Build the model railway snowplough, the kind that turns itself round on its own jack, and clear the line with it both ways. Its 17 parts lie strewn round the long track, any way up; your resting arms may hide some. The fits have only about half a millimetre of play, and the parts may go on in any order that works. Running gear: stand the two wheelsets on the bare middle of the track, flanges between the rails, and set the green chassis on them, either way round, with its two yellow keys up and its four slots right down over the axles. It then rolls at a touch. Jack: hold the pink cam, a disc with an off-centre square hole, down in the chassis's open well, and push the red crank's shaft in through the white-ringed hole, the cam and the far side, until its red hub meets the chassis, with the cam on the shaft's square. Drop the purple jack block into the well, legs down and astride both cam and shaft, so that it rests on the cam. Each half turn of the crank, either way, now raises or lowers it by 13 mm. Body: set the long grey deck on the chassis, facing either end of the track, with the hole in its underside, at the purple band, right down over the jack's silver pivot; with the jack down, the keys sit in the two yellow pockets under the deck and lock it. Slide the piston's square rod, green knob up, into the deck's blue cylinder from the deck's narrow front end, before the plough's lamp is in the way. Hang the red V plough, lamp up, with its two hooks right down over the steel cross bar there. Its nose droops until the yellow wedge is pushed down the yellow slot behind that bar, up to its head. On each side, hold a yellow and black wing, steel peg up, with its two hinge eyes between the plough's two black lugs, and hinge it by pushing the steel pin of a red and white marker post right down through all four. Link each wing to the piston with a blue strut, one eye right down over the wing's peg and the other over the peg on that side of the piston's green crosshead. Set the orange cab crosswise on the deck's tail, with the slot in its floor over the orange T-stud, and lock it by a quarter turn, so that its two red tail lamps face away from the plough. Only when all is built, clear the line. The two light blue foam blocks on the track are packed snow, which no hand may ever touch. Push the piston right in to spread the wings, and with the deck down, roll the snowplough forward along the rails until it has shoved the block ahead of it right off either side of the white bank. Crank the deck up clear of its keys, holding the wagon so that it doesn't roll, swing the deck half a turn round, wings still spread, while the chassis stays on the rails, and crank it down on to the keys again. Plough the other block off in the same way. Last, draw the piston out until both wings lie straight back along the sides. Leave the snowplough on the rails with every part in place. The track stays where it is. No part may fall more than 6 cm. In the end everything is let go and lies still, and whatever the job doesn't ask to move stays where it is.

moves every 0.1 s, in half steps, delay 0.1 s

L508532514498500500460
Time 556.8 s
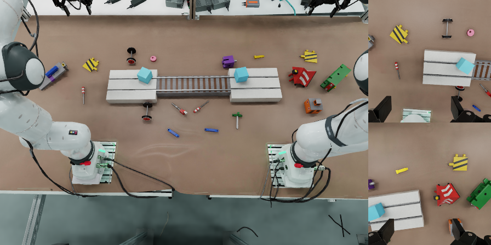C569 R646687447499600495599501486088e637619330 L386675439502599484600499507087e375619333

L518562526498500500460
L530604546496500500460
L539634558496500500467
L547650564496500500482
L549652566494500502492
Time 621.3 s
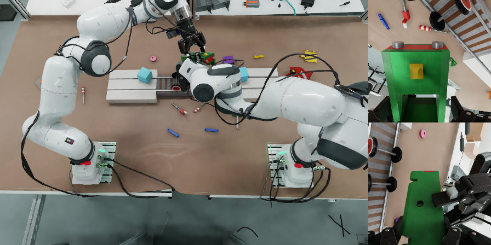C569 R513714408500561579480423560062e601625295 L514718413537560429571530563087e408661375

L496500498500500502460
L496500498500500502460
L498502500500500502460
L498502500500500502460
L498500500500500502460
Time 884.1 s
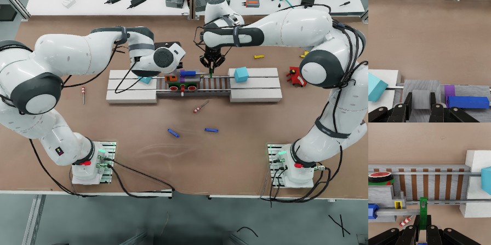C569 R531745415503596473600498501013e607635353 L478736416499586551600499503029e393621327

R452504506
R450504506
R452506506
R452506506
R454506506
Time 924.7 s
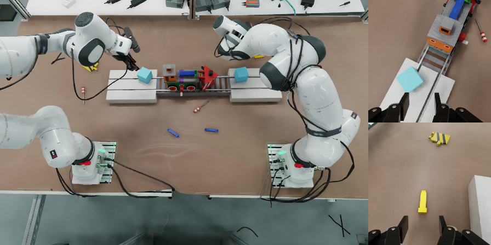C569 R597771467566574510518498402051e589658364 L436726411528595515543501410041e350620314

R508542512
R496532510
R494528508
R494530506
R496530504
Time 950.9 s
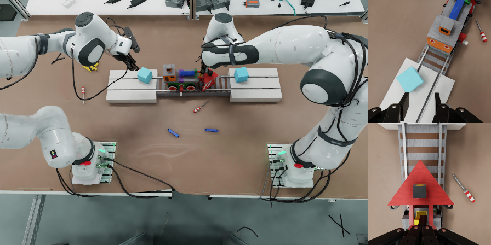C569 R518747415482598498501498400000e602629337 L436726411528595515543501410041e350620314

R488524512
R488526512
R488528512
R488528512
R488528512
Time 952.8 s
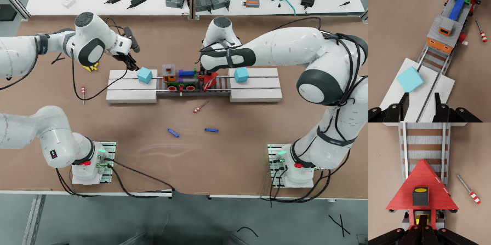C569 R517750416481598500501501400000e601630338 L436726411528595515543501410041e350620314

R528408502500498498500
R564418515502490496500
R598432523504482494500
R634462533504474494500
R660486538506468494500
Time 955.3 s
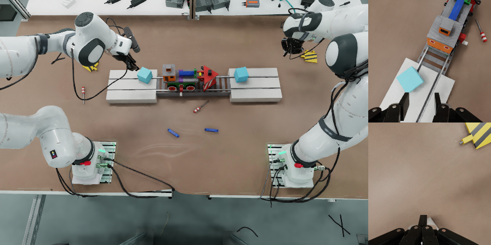C569 R642760453493600503582507444000e629628352 L436726411528595515543501410041e350620314

R641524569504464498500
R637522569502464498500
R637522569502464500500
R637522571502464500500
R631522569502466500500
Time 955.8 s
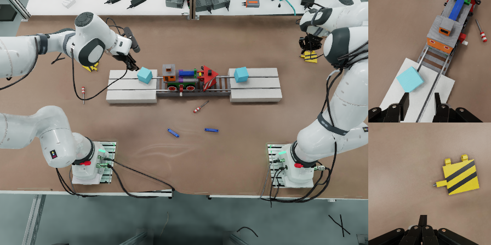C569 R671766462497600504593504464000e636637364 L436726411528595515543501410041e350620314

R625520569502468500500
R601528563500472500500
R581534559500476502500
R546542546500484504500e540560540
R518546536500490504500
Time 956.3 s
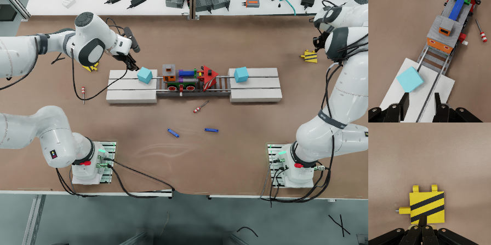C569 R694773470499600504598502481000e645648373 L436726411528595515543501410041e350620314

R498530528500496504500
R494508524
R494490522
R498480520
R498480518
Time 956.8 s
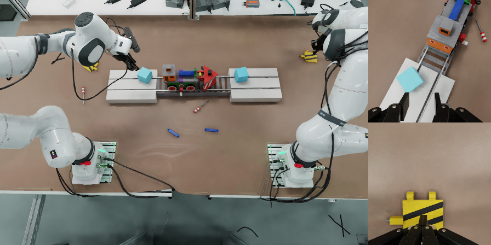C569 R695780471498600503599502484000e648654377 L436726411528595515543501410041e350620314

R498482516
R498484512
R498490506
R496494500
R498498496
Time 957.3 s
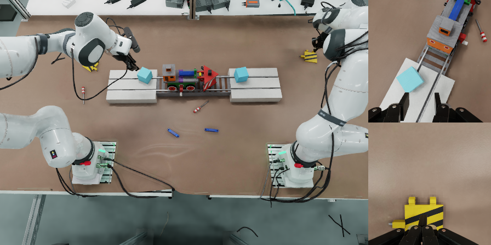C569 R695777474498600505599503484000e648654377 L436726411528595515543501410041e350620314

R500500496
R500500496
hold
hold
hold
R500498498500498500540
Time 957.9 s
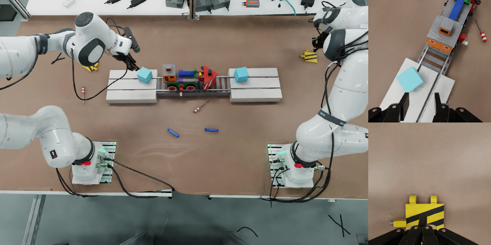C569 R695777474497600504599504484000e648654377 L436726411528595515543501410041e350620314

R500498498500500500540
R500498498500500500540
R500498498500500500540
R500498498500500500540
R500498498500500500540
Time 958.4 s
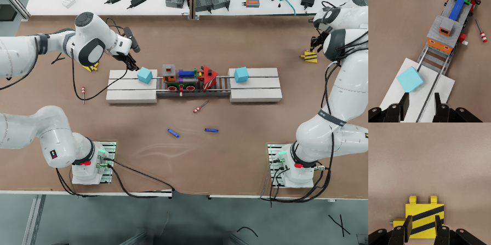C569 R695777474497600504599504484045e648654377 L436726411528595515543501410041e350620314

R500498498500500500536
R500498498500500500524
R500500498500500500512
hold
hold
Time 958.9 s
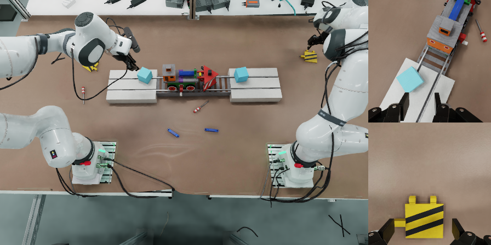C569 R695777474497600504599504484088e648654377 L436726411528595515543501410041e350620314

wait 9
R498514500
R498528500
R498544502
R500556506
R500560510
R502560516
R504546518
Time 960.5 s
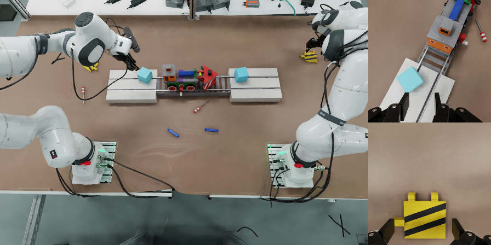C569 R694783472496600503599504484088e648655378 L436726411528595515543501410041e350620314

R506532520
R506520522
R506512522
R506512522
R506512522
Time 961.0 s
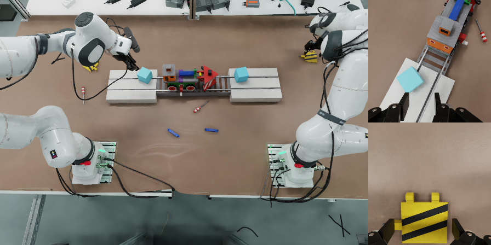C569 R694786471496600502599504484088e648657379 L436726411528595515543501410041e350620314

R506512520
R506512516
R504510510
R502506506
hold
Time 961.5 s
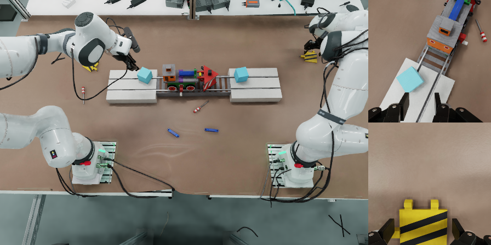C569 R695787474497600504599504484088e649659380 L436726411528595515543501410041e350620314

hold
R498496498
R498496498
R498496496
R498496496
R498496496
R498496496
R498496496
R498496496
R498496496
R498496496
R498496496
R498496496
R498498496
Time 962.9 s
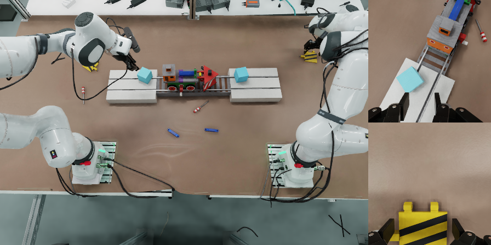C569 R695788474497600505599503485088e649660380 L436726411528595515543501410041e350620314

R498504494
R498508494
R498512494
R498516494
R498514496
R498512498
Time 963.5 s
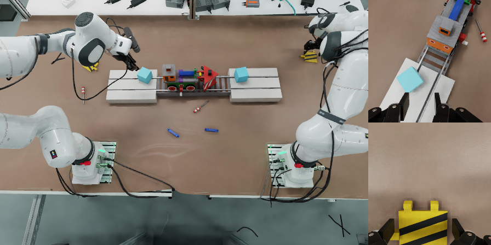C569 R695788474497600504599504484088e649660380 L436726411528595515543501410041e350620314

R498510502
R500508502
R500508502
R502508502
R502506504
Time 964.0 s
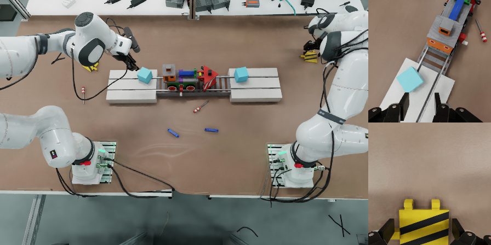C569 R694789473497600504599504484088e649660380 L436726411528595515543501410041e350620314

R504506504
R504504504
R502504504
hold
hold
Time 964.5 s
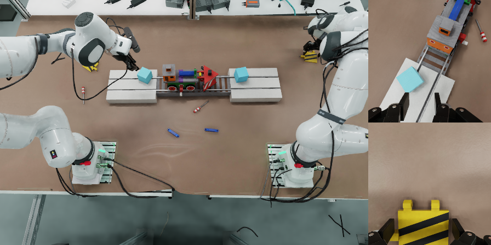C569 R694789473497600504599504484088e649660381 L436726411528595515543501410041e350620314

hold
R502498504
hold
hold
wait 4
R500502498500500500460
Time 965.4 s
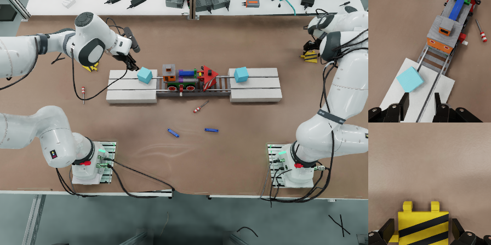C569 R694789474497600505599503484088e649660381 L436726411528595515543501410041e350620314

R500500498500500500460
R500500498500500500460
R500500498500500500460
R500500498500500500460
R500500498500500500460
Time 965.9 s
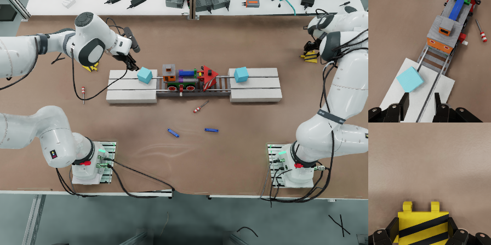C569 R694789474497600504599503484075e649660381 L436726411528595515543501410041e350620314

hold
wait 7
R498466498 L524488504486498494482
R496430496 L548476510472494490482
R458404484502508504490 L580460517454492484482
R420384467500514508490 L600450531442490483500
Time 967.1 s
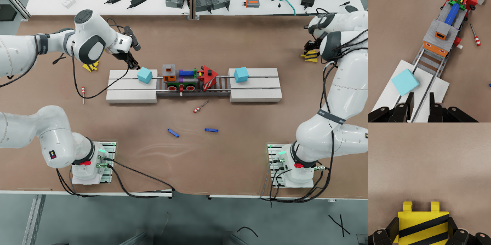C569 R695787475497600506599504484075e648658380 L439724410533594508545492411024e351620317

R376392447500522510490 L614446543436488485500
R349406431500528512490 L620448553436488489500
R337424420498530514490 L621450557438490493500
R341434416500532512490 L623452559440492497500
R347438419500532512490 L625456561440494499500
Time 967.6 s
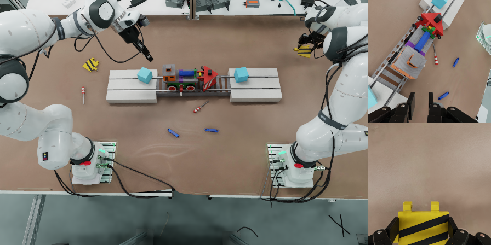C569 R673771471491599508596511473075e641644370 L458711411550582470546446429023e374620330

R353438421502532512490 L623466559440498501500
R355436423502532512490 L615476557440500501500
R355436425502532512490 L608480551436498501500
R355434427502532512490 L596484535442498503500
R353434427502532514490 L586484521448500504500
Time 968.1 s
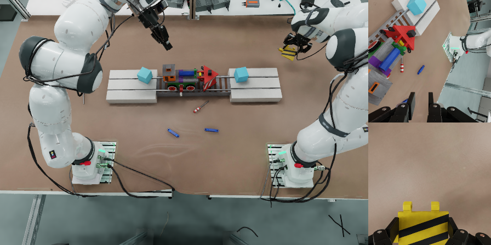C569 R645763460485598510588518456075e633632357 L481702418555561444543421457023e410634346

R353434429502532514490 L568500499466500504500
R351436429502532514490 L554512483480500504500
R351436431502530516490 L534512480488500504500
R351436431502530516490 L520504486492498502500
R353436433502530516490 L510500496494498502500
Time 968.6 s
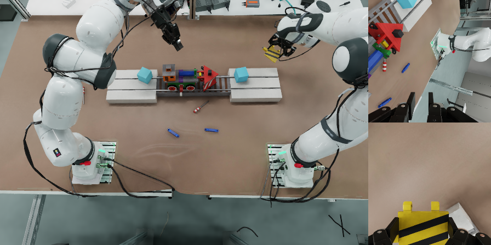C569 R618753451479597513577525441075e630624344 L492703417554552434543415469023e415644356

R355436433500530516490 L506498500494496502500
R355436435500530516490 L506498502494496502500
R355436435500530516490 L506498502494496502500
R357436437500530516490 L504500502494496502500
R359436437500530516490
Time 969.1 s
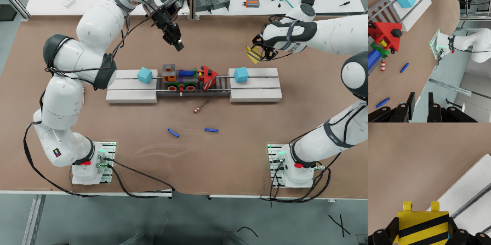C569 R590744441472595517563531429075e629620333 L493703417554551434544415471023e415644356

R359438437498530516490
R361438437498528516490
R361438439498528516490
R363438439498528516490
R363438441498528516490
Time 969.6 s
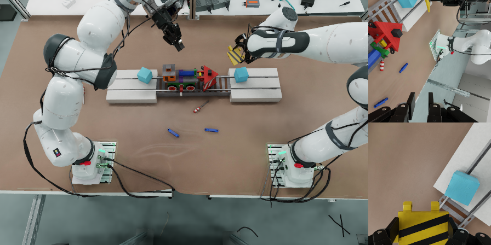C569 R562735432466592520547535419075e628618325 L493703417555550433545415473023e416644356

R363438443498528516490
R363438445496528516490
R360436449496526516490
R366438455498524514490
R370440461498524512490
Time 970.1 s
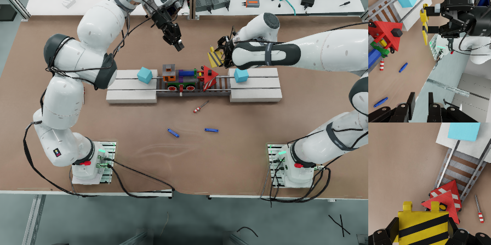C569 R535726420459588523528536411075e625618322 L493703417555550433545415473023e416644356

R386448469498522512490
R396458475498518510490
R414470485498514508490
R428478491498512506490
R450486500500508504490
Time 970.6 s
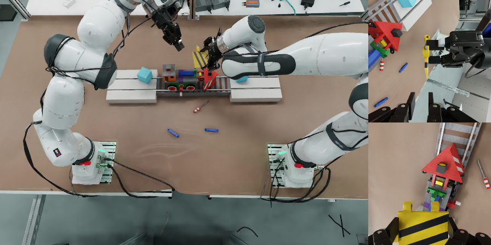C569 R516717413455586526515535408075e623618321 L493703417555550433545415473023e416644356

R466492506502506502490
R480494508
R484494508
R486494506
R486494506
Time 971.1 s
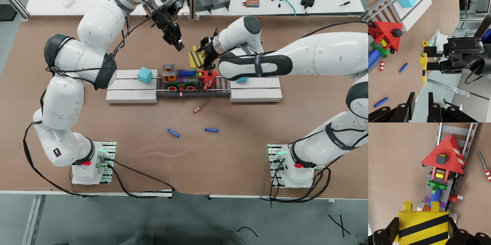C569 R513716413454585526512535407075e621618322 L493703417555550433545415473023e416644356

R488494504
R490498502
R494500500
hold
hold
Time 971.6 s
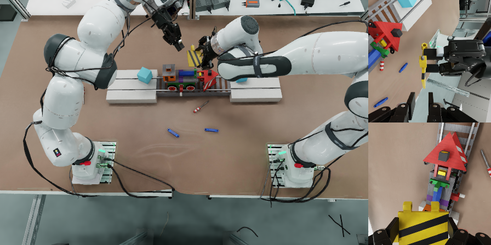C569 R511716413455585528511536407075e621619323 L493703417555550433545415473023e416644356

hold
hold
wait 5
L504502494502502500512
L506506490502502500512
L506508488502502500512
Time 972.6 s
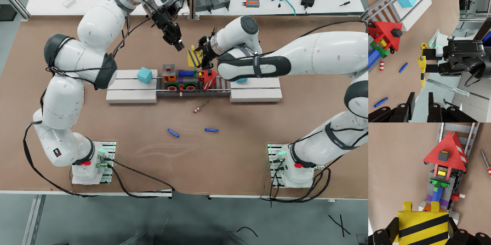C569 R511716413455585528511536407075e621619323 L493703417555550433545415473029e416644356

L508510486
L508512486
L508514486
L508516484
L510518482
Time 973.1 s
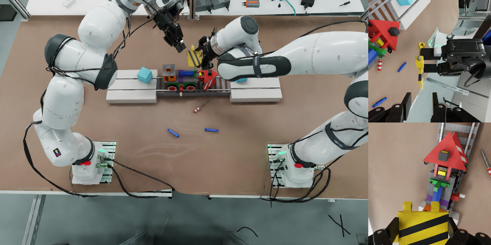C569 R511716413455585528511536407075e621619323 L494703416554550432544415473035e416645356

L508518484
L510520482
L510520482
L508518484
L508518482
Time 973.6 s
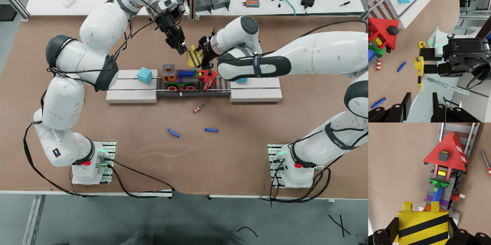C569 R511716413455585528511536407075e621619323 L496705414553550432545415473035e417645355

L506516480
L506514482
L506514480
L506512478
L506512478
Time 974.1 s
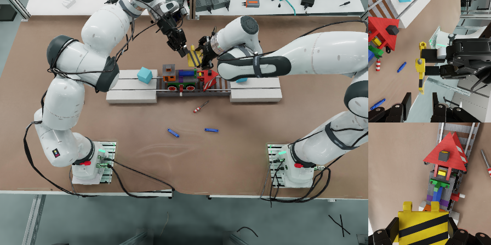C569 R511716413455585528511536407075e621619323 L498707412553550431545415473035e418645354

L506512476
L508510476
L506508476
L506508476
L506506474
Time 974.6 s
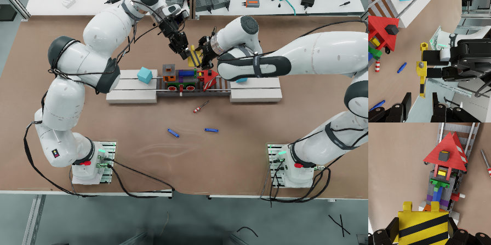C569 R511716413455585528511536407075e621619323 L500710410553550431545415473035e419645353

L506506474
L506506474
L506506474
L504506474
L504506474
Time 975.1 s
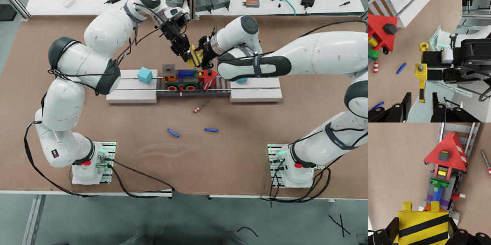C569 R511716413455585528511536407075e621619323 L502711408553550431545415473035e419644352

L504506474
L504506474
L504506474
L506508472
L504506474
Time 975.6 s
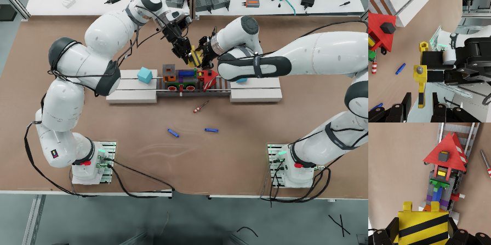C569 R511716413455585528511536407075e621619323 L503713406553550431545415473035e420644351

L506506474
L504506474
L504506474
L502504478
L498500480
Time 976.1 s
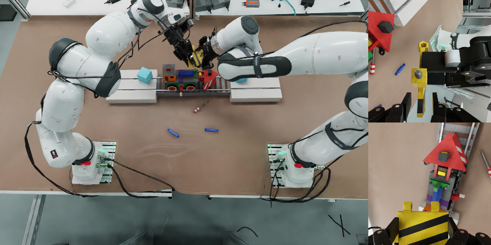C569 R511716413455585528511536407075e621619323 L505714404553550431545415473035e420643350

L496498484
L496496486
L496496486
L496498486
L494498486
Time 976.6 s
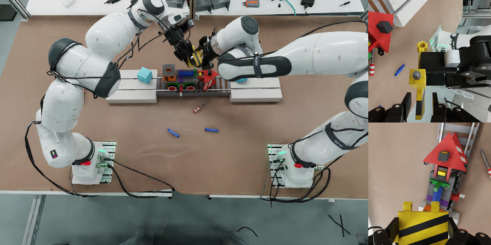C569 R511716413455585528511536407075e621619323 L506714403553550432545415472035e420643349

L492502486
L492504492
L494506498
L496506502
L500504504
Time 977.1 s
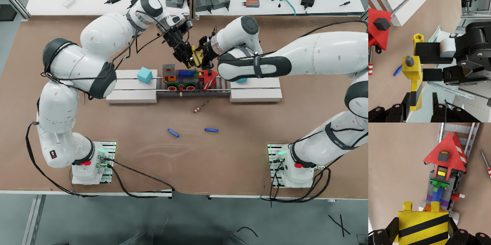C569 R511716413455585528511536407075e621619323 L505714401555551433544415472035e418640347

L502502504
L502502504
L502502504
L502502504
L502502504
L502502504
L502502504
L502502504
L502502504
L502502504
L502504504
L500504504
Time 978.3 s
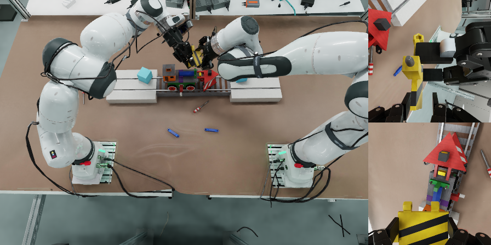C569 R511716413455585528511536407075e621619323 L505714401554551433544415471035e418640347

L500504502
hold
L498498502498500500465
L498496502498500500465
L498496500498500500466
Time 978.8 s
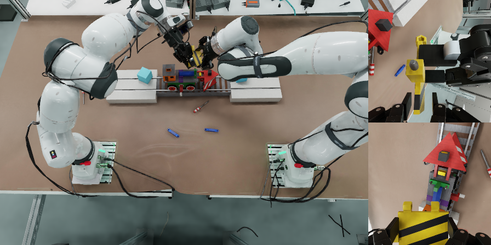C569 R511716413455585528511536407075e621619323 L505715402554551433545415471026e419640347

L500496498498500500482
L498498498498500500495
L498498498498500500495
L498498498498500500495
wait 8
R502500502500500500514
